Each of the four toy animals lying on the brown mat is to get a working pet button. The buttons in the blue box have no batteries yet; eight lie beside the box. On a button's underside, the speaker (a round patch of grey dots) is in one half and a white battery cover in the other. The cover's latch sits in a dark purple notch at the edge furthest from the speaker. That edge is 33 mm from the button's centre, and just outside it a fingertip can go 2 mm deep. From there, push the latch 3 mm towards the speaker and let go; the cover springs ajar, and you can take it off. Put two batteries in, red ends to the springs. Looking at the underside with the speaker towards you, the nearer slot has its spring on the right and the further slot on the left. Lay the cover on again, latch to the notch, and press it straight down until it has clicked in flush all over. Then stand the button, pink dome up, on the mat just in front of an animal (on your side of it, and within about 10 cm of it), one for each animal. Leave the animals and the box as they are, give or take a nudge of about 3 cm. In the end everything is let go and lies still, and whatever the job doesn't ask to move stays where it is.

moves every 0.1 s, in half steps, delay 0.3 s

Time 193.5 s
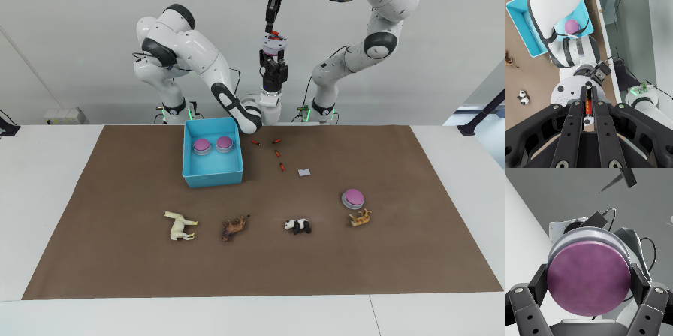C554 R520599448495400496553500415079e430603462 L514594455486599502523502597009e616594471

L520506484506506502491
R498496502 L516506490504504502491
R498496502 L510504496
R498496502 L506502504
R498496502 L502498508
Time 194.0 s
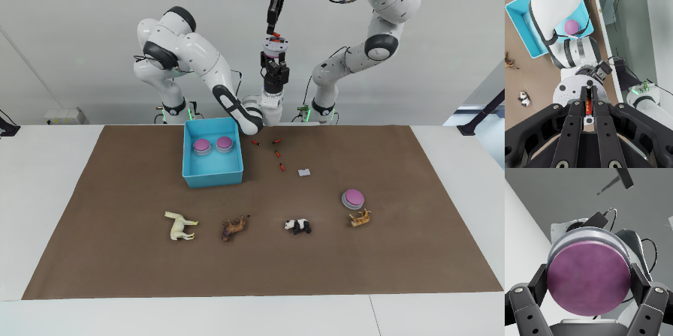C554 R520600447494400495553501415079e431604461 L516594452484599504526500597009e617595470

R498498502 L500496508
R498498502 L500496506
R498498502 L500496502
R498498502
R498498502 L500498496
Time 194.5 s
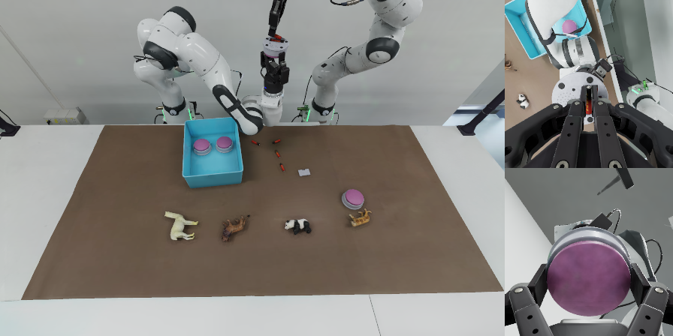C554 R520600447494400496553501415079e431604461 L517595452484599505527500596009e618597469

R498498502
R498498502
R498498502
R498498502
R498498502
R498498502
R498498502
R498498502
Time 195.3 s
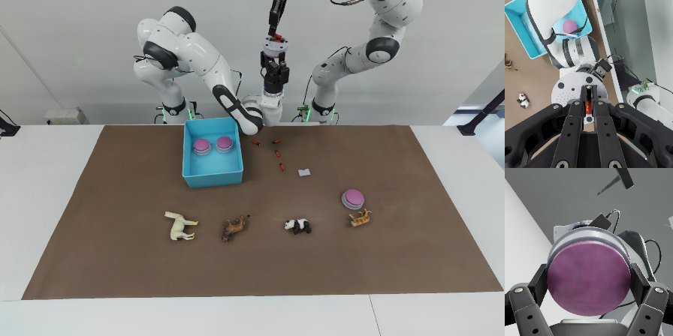C554 R520600447494400496553501415079e431604461 L517595453484599504527500596009e618596469

R498498502
R498498502
hold
hold
hold
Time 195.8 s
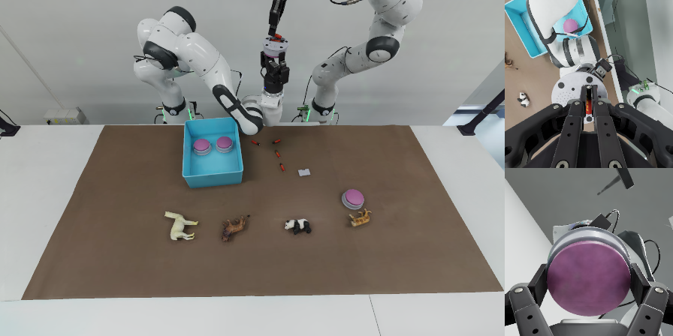C554 R520600447494400496553501415079e431604461 L517595453485599503526501596009e618596469

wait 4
L498508502
L500516502
L500516502
L500520502
L500524502
L500522502
L500520502
L504516500
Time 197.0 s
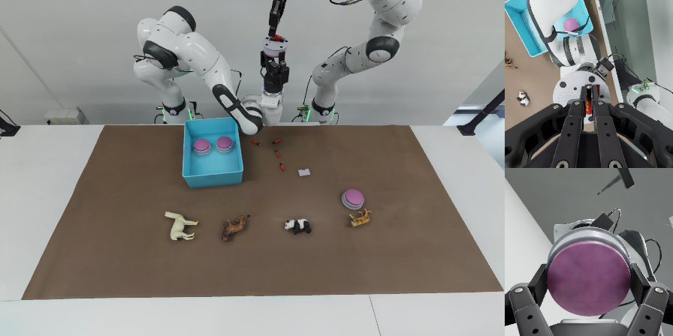C554 R520599448494400496553501415079e430604461 L517595452485599503526500597009e618596469

L510512498
L514512498
L518510498
L514510500502504504491
L512510504502504504491
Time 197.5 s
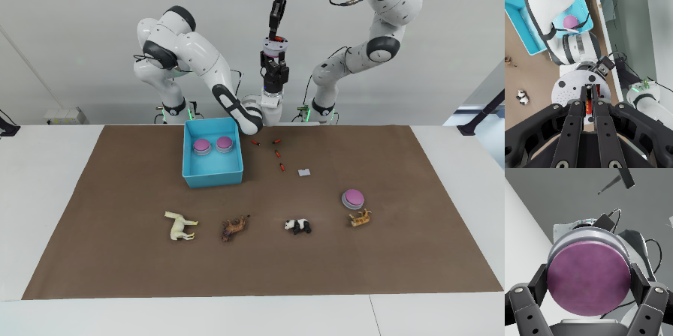C554 R520599448494400496553500415079e430604461 L517597452487599503525500597009e619596470

L510510508502506504491
L510510508502506504491
L510510508502506504491
L510510508502506504491
L508510506502506504491
L506508504502504504491
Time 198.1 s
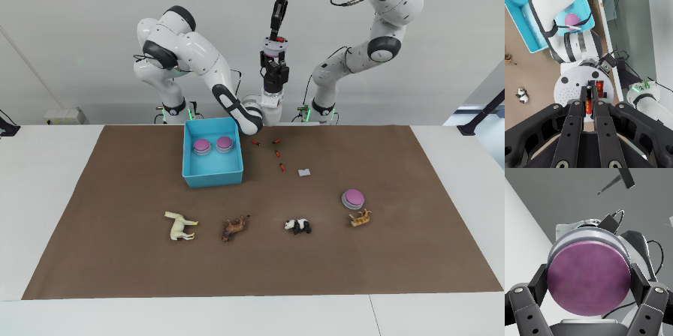C554 R520599448494400496553500415079e430603461 L518597450487599503524500597009e619596470

L504506500
L504506498
L502504498
R498496498 L502504496
R498496498 L502504496
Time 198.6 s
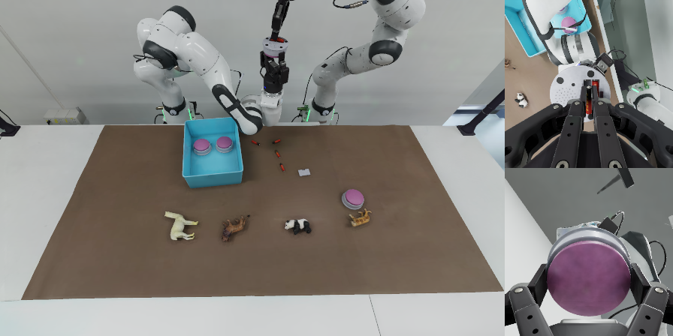C554 R520600448495400496553501415079e430603461 L519597452484599505527500596009e621598468

R498496498 L502502496
R498496500 L504500496
R498496500 L504500496
R498496500 L504500496
R498496500 L504500496498496498514
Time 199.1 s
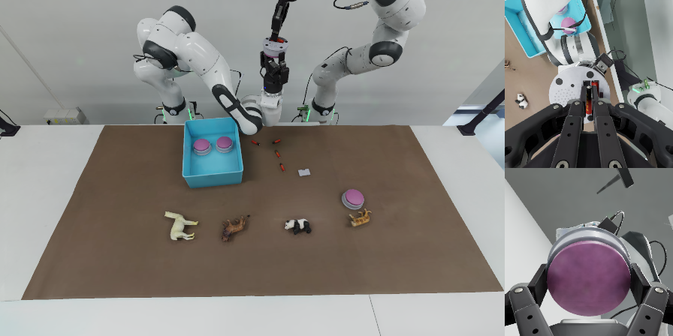C554 R520600448495400496553501415079e430603461 L519598452484599505528500596009e622599467

R498496500 L504500496498498498508
R498496500 L504498496500498498508
R504498500 L500496498
R508498500 L496498502
R508500502 L494496502
R508500502 L494498504
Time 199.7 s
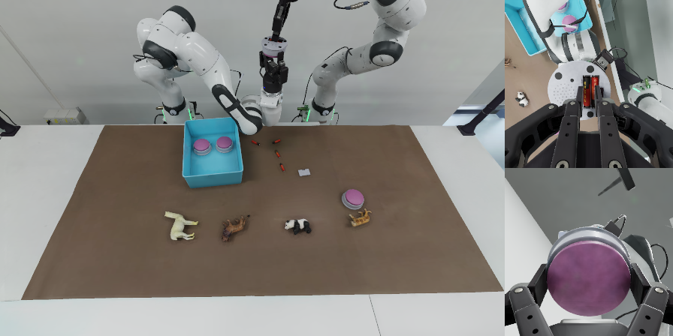C554 R519599448494400496553500415079e430603461 L520598451485599504527500596018e622599468

R508500502 L494498504
R508500502 L494496504
R508500502 L494496504
R508500502 L494496504
R508500502 L494474502
R508500502 L496452502
R506502500 L517440472500496500540
R500504498 L537434445500492500540
R498508494 L564452403502476496540
R498508494 L583472372504460496530
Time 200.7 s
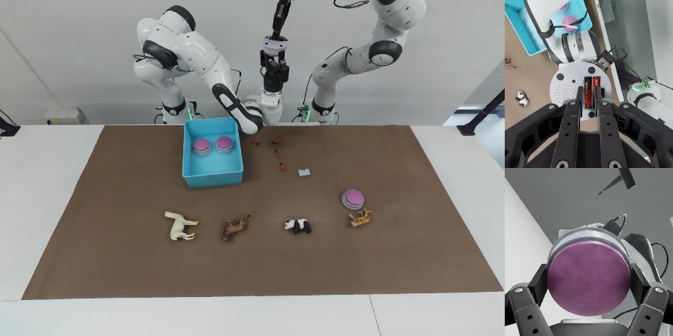C554 R520599448494400496553500415079e430603462 L520596451485599504527500596018e621598468

R498508494 L593516358504442494516
R498508494 L597552358504430492500
R498508494 L584596386506424490500
R498506496 L568630409504422490500
R498504500 L549660431504422492500
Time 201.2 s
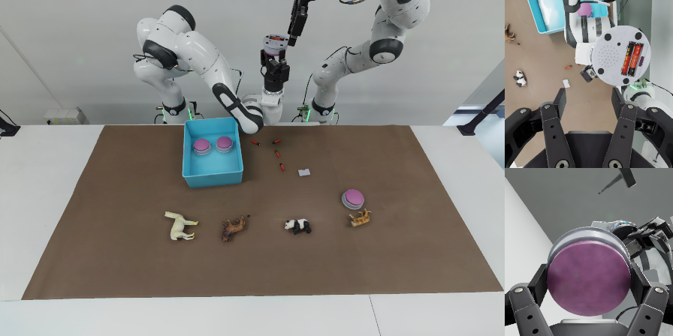C554 R521598448494400496553500415079e430603462 L532592433486599505505495600062e622597469

R498504500 L541678443504424494500
L541684449502424496500e604544522
L541684453502424496500e593538530
R498504500 L545680453500422496500
R498504500 L545676453498422496500
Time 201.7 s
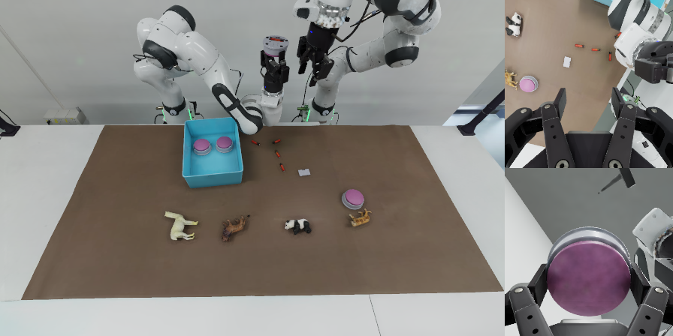C554 R520599448495400496553500415079e430603462 L545616415492600504454492588062e635601471

R498504498 L543674453498422496500
R498504498 L539672455498424496500
R498502498 L539670455498424496500
R498502498 L537670455498424496500
L537668455496422496500
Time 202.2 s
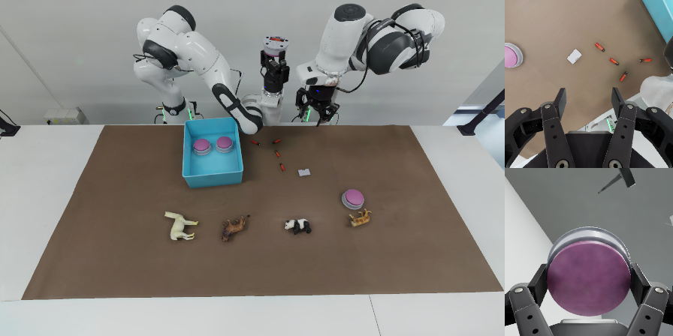C554 R521599448495400496553500415079e430603462 L553650404495600503415494553062e646606476

L537668455496422494500e492486510
L531656465494432494500e480478506
L529644471494442492500
L522618480492460490500
L514600486492474490500
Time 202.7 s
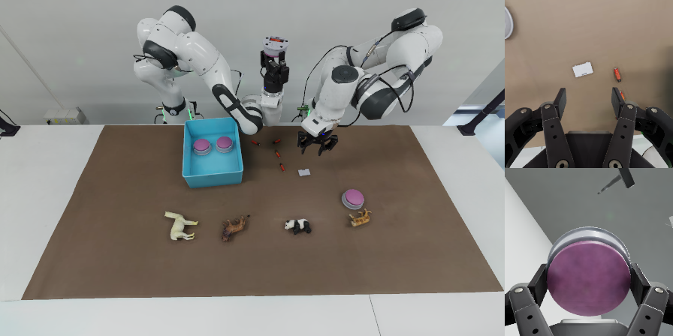C554 R520599448495400496553501415079e430603461 L560683395495600504400495505062e650609475

L504578490492486492500
L498566494494494492500
L498540494494498494500
L498522496494500496500
L498506494494500496500
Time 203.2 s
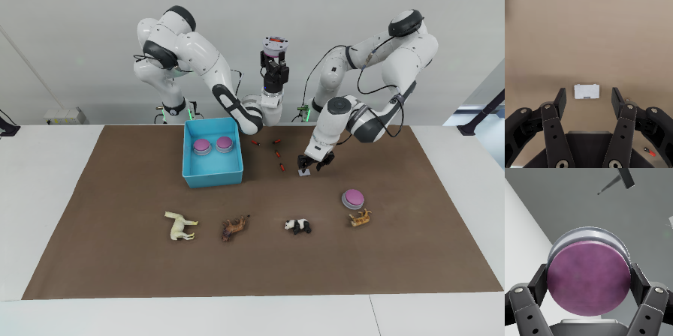C554 R520599448494400496553501415079e430604461 L564705393497600503402498482062e648609473

L500502494494500496500e484480508
L500500496494500496500
L500500496494500496500
L500502498494500496500
hold
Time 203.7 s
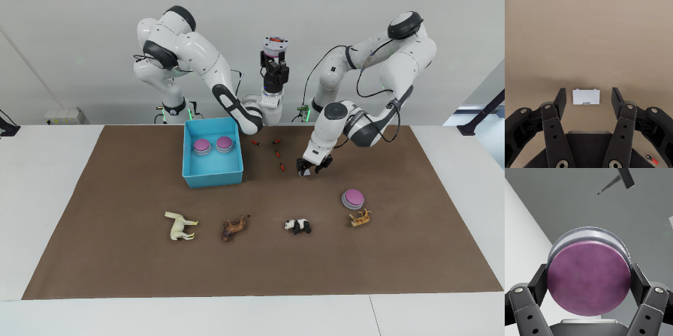C554 R520599448494400496553501415079e430604461 L563709393498600503402498481062e647609472

hold
hold
hold
hold
hold
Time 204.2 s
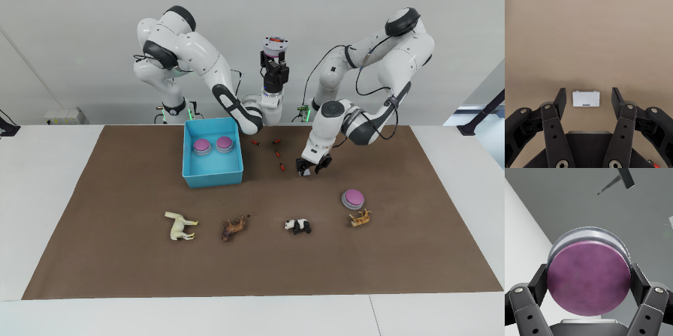C554 R520599448494400496553501415079e430604461 L563709392500600500402500481062e645606473

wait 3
L496508520
L495516540
L493526558
L493530568
L495530562
L497530550
L499528534
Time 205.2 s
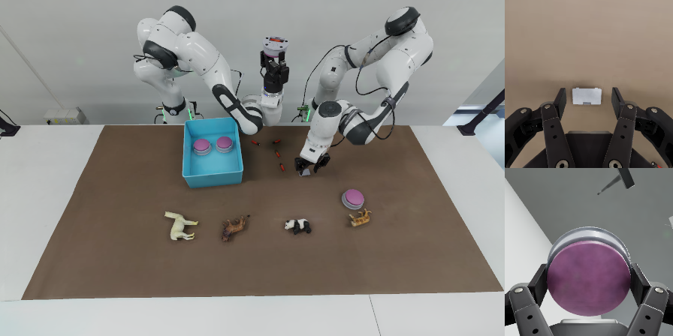C554 R520599448494400496553501415079e430604461 L563712397500600500402500481062e645606474

L500526520
L500524510
L500524504
L498522502
L496518502
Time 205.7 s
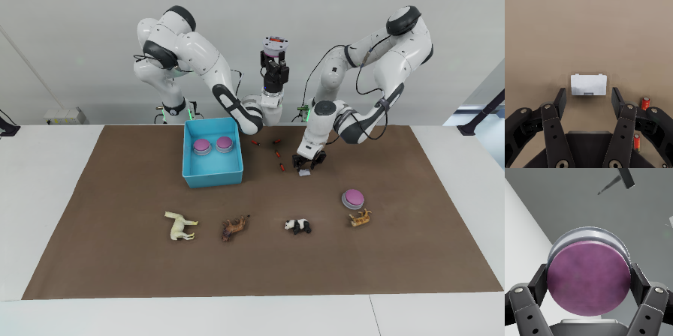C554 R520599448494400496553501415079e430604461 L562718404500600500402500481062e646606476

L492516502e490500490
L492514500e490498490
L494510500
L496506500
hold
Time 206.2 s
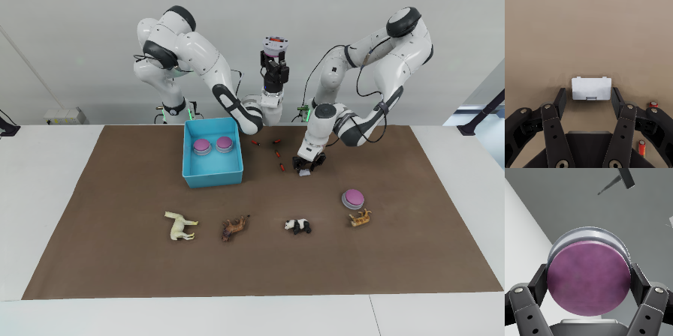C554 R520599448494400496553500415079e430604461 L563722405499600500402499481062e647606475

hold
hold
hold
hold
hold
L502498496
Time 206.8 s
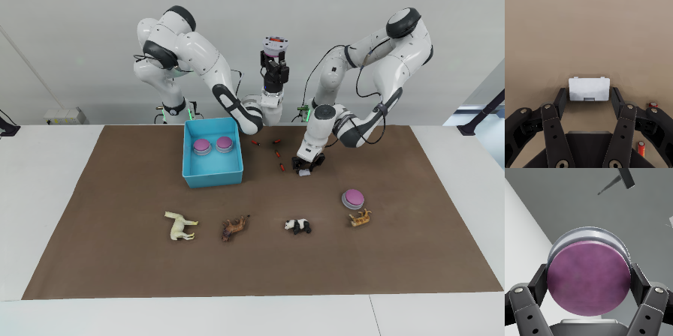C554 R520599448494400496553500415079e430604461 L562723405499600500402499481062e646607474

L504498496
L504498496
L502498496
hold
hold
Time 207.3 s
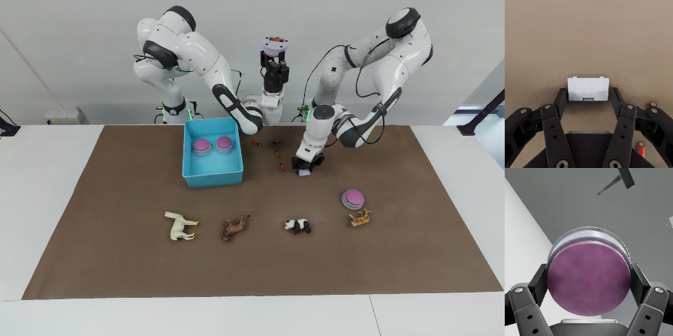C554 R520599448494400496553500415079e430604461 L562723405499600500402499481062e646606474

hold
hold
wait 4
L498500502502500500468
L498498502502500500468
L500498502502500500470
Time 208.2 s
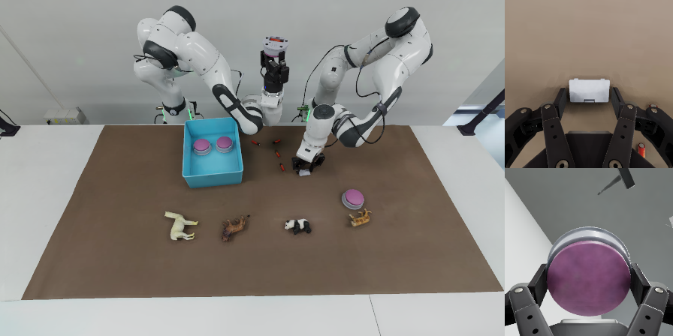C554 R520599448494400496553500415079e430604461 L562723404500600500402500481062e645606474

L500498504502500500481
L502480504502500500481
L502462504502500500481
L502428506
L504398506
L506364510502506500490
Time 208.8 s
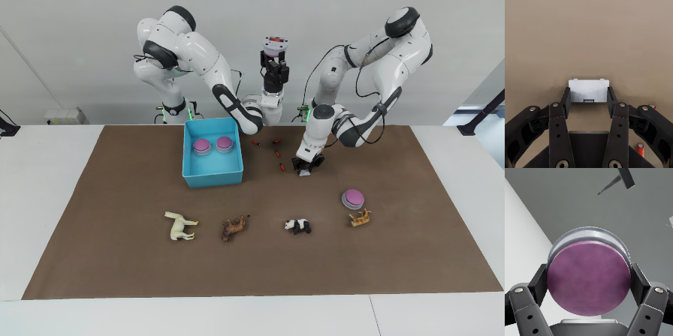C554 R520599448494400496553500415079e430604461 L562722404500600499402500481049e645606475

L506342512500512502490
L502326522500516502490
L497320532502518502490e523484564
L491320544502520504490e523490554
L489320550502520506490
